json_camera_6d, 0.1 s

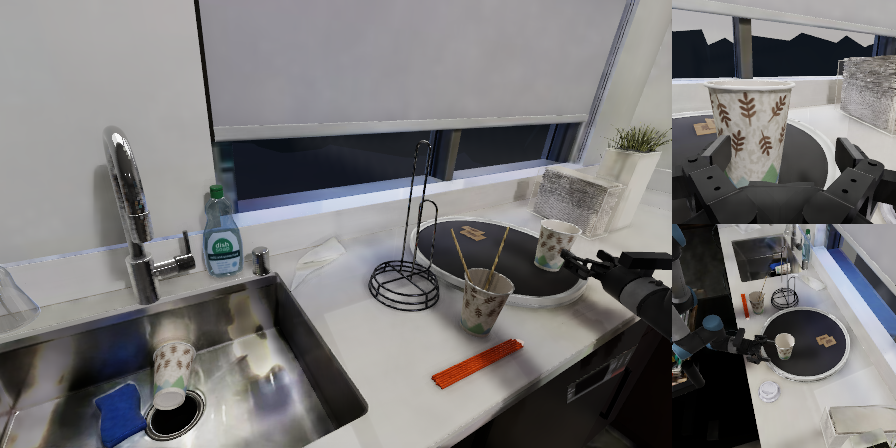R 597 72 787, -3 -41 91, 100 2 4, 85. Camera 457, 3 -91 -41
{"arm": {"position": [0.597, 0.072, 0.787], "rotation": [0.038, -0.913, -0.407, 0.999, 0.023, 0.043], "gripper": 0.085}}

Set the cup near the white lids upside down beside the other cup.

{"arm": {"position": [0.564, 0.074, 0.778], "rotation": [0.037, -0.911, -0.410, 0.999, 0.021, 0.043], "gripper": 0.085}}
